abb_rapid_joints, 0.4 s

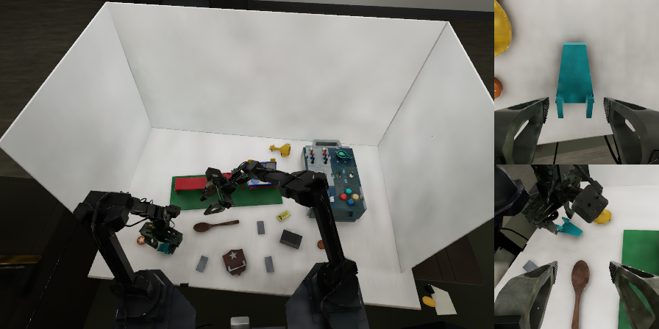R joints 31 37 4 70 63 -107, 306 119 125, -35 78 -51, 93 25 -26, 65. L joints -8 13 56 5 35 9, 181 278 30, -24 9 -97, -37 -93 1, 62. Camera -167 -8 1059, 57 -4 -82, -6 -100 1
T_ROB_R: MoveAbsJ [30.9,36.8,4.3,69.5,63.4,-107.4], vmax, fine, tool0;
T_ROB_R: g_MoveTo 65.2;
T_ROB_L: MoveAbsJ [-8.1,13.1,55.7,4.6,35.3,9.2], vmax, fine, tool0;
T_ROB_L: g_MoveTo 62.3;

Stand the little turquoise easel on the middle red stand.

T_ROB_R: g_MoveTo 66.4;
T_ROB_L: MoveAbsJ [-7.3,13.0,56.1,4.5,35.1,9.3], vmax, fine, tool0;
T_ROB_L: g_MoveTo 62.2;
